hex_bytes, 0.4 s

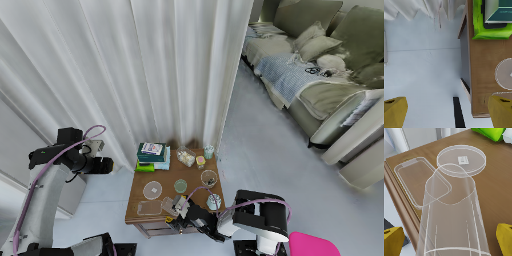R -70 785 248, -78 42 45, 51 2 86, 84. L -372 584 343, -1 91 41, 100 0 2, 73. Camera 822, 1 71 70, 100 -2 0

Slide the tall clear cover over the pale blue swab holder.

7F87F28017FF8017FB860800800800800800800391
